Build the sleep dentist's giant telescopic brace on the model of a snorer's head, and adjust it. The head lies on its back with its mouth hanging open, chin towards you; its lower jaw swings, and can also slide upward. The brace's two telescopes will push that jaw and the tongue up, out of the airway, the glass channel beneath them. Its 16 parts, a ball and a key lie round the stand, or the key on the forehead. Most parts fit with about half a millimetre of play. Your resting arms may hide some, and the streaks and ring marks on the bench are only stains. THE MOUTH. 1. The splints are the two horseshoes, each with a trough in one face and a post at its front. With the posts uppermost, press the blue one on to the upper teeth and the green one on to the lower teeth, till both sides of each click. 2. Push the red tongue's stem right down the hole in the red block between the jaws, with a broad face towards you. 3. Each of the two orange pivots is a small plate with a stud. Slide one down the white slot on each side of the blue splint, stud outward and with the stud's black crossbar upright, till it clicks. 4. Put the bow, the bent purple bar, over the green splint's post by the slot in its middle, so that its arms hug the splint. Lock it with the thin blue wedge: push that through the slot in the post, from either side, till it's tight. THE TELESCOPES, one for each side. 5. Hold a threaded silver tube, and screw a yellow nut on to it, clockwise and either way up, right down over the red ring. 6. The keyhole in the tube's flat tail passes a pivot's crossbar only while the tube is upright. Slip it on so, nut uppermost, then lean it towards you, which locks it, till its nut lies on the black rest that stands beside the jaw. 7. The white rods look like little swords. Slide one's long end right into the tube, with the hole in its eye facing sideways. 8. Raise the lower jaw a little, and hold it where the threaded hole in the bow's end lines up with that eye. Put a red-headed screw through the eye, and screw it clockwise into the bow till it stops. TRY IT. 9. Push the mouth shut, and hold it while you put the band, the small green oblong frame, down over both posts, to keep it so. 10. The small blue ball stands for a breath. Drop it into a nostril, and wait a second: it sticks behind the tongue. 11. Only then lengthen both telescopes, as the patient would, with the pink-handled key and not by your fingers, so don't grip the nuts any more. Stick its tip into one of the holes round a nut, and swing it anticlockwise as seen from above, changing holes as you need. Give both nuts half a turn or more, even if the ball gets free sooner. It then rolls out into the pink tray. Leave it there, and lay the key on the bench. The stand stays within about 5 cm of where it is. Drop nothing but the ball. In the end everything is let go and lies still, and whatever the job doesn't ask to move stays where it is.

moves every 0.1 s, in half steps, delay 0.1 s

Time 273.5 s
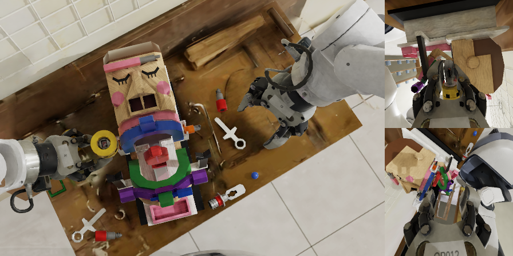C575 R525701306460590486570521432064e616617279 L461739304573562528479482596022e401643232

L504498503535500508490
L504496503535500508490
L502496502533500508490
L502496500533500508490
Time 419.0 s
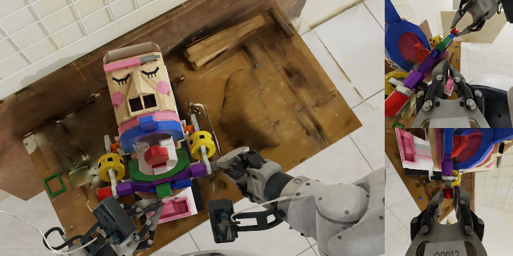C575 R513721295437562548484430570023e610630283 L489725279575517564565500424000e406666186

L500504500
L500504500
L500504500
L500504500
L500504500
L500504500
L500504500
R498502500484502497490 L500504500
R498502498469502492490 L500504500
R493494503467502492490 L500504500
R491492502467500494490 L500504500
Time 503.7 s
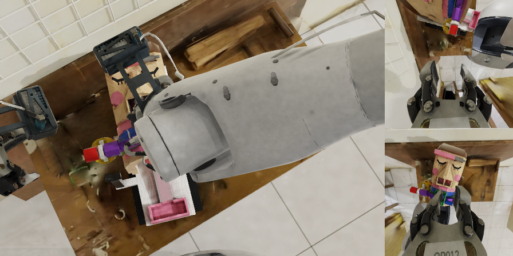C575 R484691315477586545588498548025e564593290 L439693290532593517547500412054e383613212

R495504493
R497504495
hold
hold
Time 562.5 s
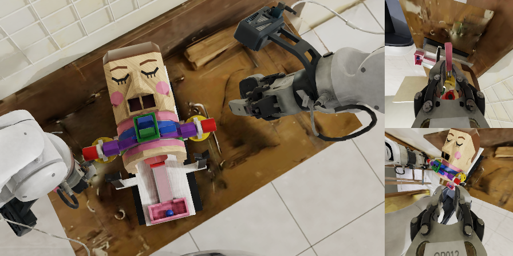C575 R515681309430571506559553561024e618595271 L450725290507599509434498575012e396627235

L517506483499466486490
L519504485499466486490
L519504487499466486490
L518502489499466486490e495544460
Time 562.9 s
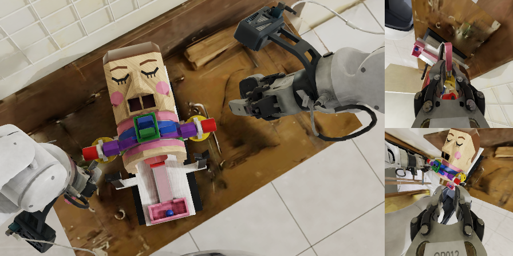C575 R515681309430571506559553561024e618595271 L454726287515598512416507554012e394634228

L518502489501466486490e496552455
L522504490501464484490
L522502490499464486490
L520502491499466486490
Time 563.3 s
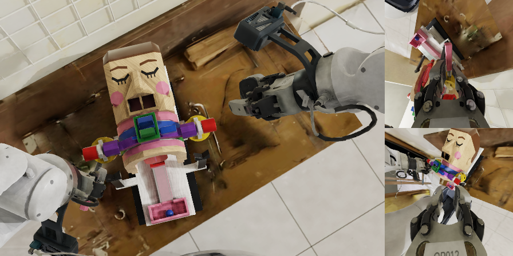C575 R515681309430571506559553561024e618595271 L458726286521596516406515531012e394642221

L520502493501468486490e508552455
L519500495503466486490e511560449
L525500496501464482490
L525500498501466484490
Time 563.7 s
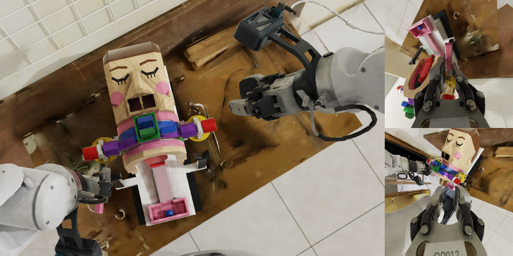C575 R515681309430571506559553561024e618595271 L462726285525594522403523510012e395648215

L522500500501466486490e522550459
L511500496501492494490e518538469
L498500491500516502490
L490502488499518506490
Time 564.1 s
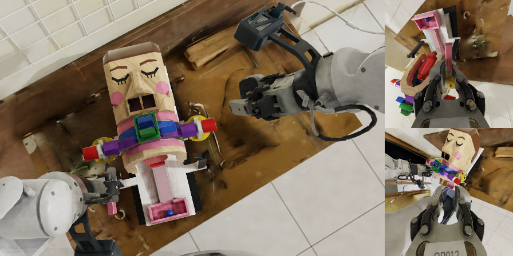C575 R515681309430571506559553561024e618595271 L465726285527593526404529499012e397655209

L488502488499510506490e502508488
L492504486499506504490e507516483
L500502488
L502502488
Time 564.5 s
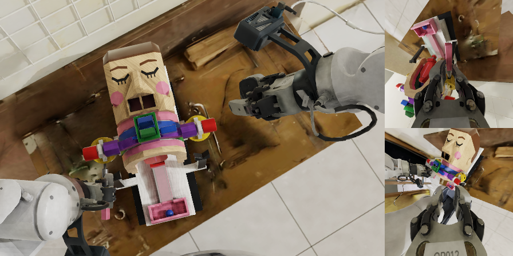C575 R515681309430571506559553561024e618595271 L463727283526594524403526505012e397656208

L498504487
L494504489
L495502493e505510487
L496500497e506510489
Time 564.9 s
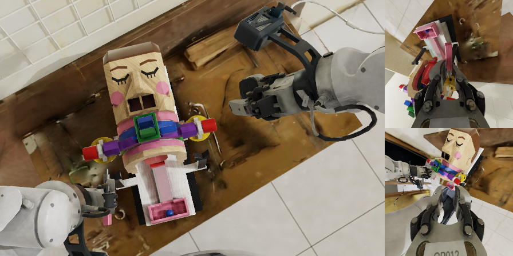C575 R515681309430571506559553561024e618595271 L463727280526594524404526506012e397656206

hold
hold
hold
L480518486494494499490
L459534470490488500490
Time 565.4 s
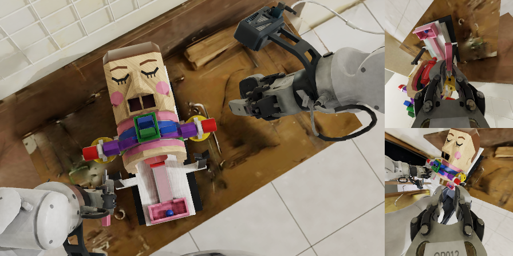C575 R515681309430571506559553561024e618595271 L463728280527594523404526505012e398657204

L447542466487486502490
L453548469485482503490e508514469
L456554472484480507490e517524475
L470548474487482506490
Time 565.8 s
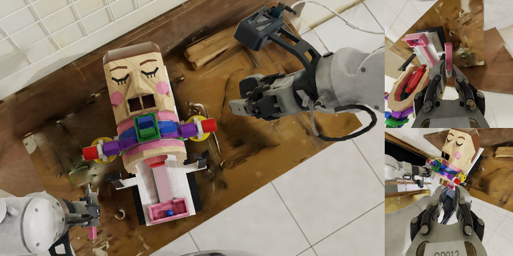C575 R515681309430571506559553561024e618595271 L453738273522596517403523491012e398659200

L480552478486482508490
L485564481484480511490
L493552484486486510490
L503552486488488510490e537534511
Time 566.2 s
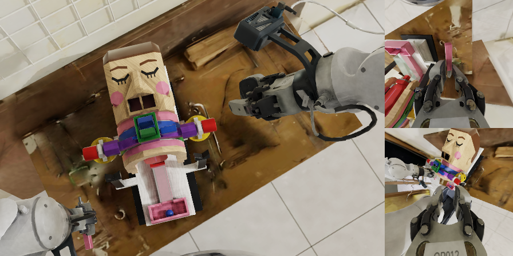C575 R515681309430571506559553561024e618595271 L451748269514599509404516477012e403664200

L506562489488484512490e548542513
L513562484486484510490
L513562486488486510490
L514564488490488510490
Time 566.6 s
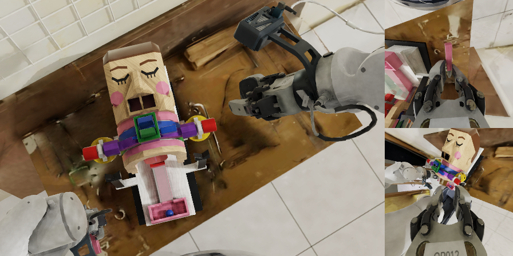C575 R515681309430571506559553561024e618595271 L452758268507600503406507467012e410669202

L514562488490490510490
L507552493493494507490e551530501
L502542498e544526492
L501536492
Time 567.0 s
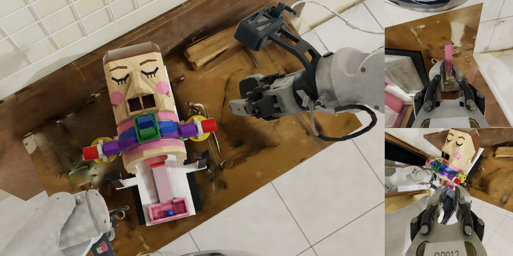C575 R515681309430571506559553561024e618595271 L454769267501600499407500463012e419675205

L497528495
L498520498
L500516498
L500516498
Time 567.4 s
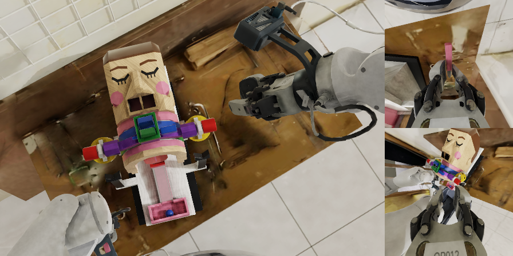C575 R515681309430571506559553561024e618595271 L454774266501600498408500462012e423677204

L498516498e521510494
L498516498e524512492
L501516496
L498512498
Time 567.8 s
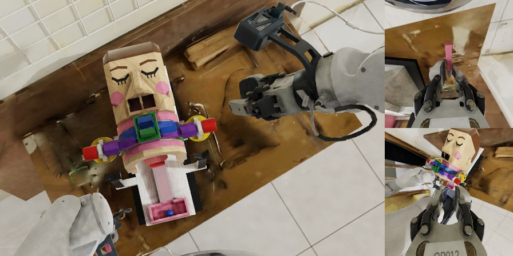C575 R515681309430571506559553561024e618595271 L455777266501600498408500462012e426678203

L498506500
hold
hold
hold
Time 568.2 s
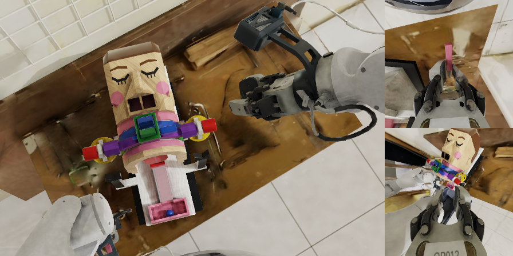C575 R515681309430571506559553561024e618595271 L454778266501600498408500462012e427679203

L498500500500498500514
L498500500500498500512
L500500500500498500510
hold
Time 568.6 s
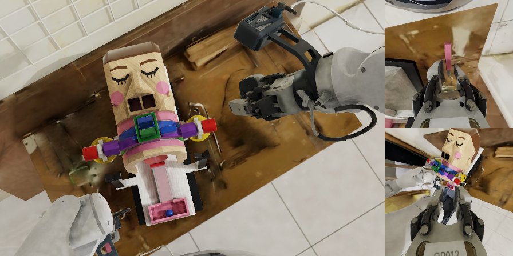C575 R515681309430571506559553561024e618595271 L454778266501600498408500461022e427679203

hold
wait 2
L498478498
L494456497
L490444500
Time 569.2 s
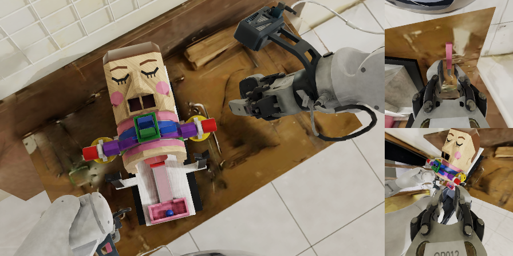C575 R515681309430571506559553561024e618595271 L454774266502600498408500460023e425678202

L492444499
L496466499e494498489
L497488504e505504493
L500500498
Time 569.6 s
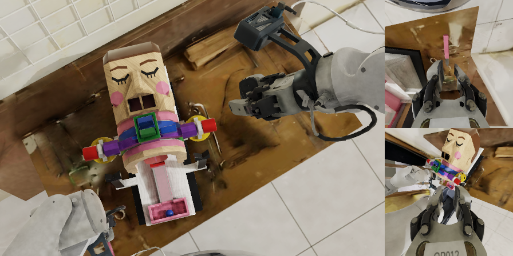C575 R515681309430571506559553561024e618595271 L453767266501600498408500460023e421676201

hold
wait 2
L493464515
L486428532
L486444534
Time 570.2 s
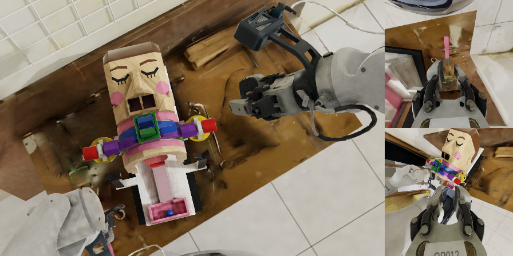C575 R515681309430571506559553561024e618595271 L453763267502600497408500460023e421676201

L493480517
hold
hold
hold
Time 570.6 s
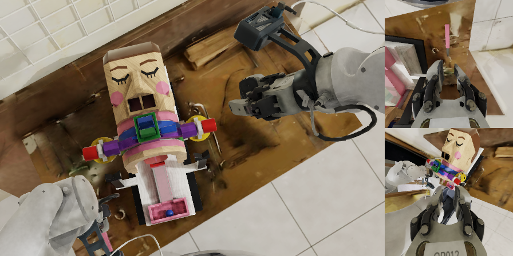C575 R515681309430571506559553561024e618595271 L452758270502600498408501460023e418675203

hold
hold
hold
hold
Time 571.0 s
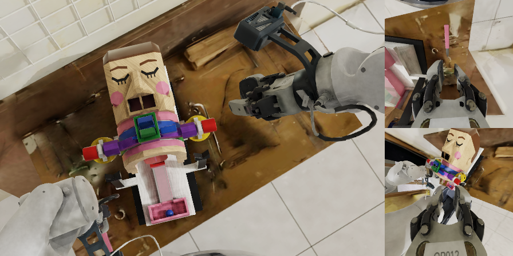C575 R515681309430571506559553561024e618595271 L452758270501600498408500461023e418675203

hold
hold
hold
hold
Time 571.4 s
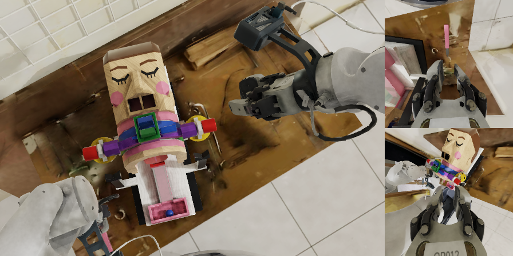C575 R515681309430571506559553561024e618595271 L452758270501600498408500461023e418675203

hold
hold
hold
hold
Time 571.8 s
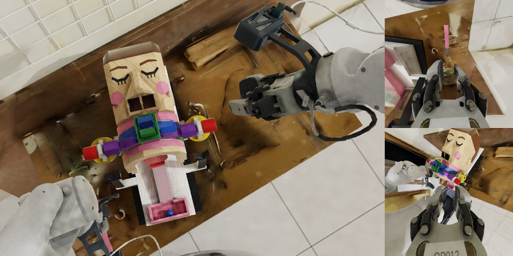C575 R515681309430571506559553561024e618595271 L452758270501600498408500461023e418675203

done
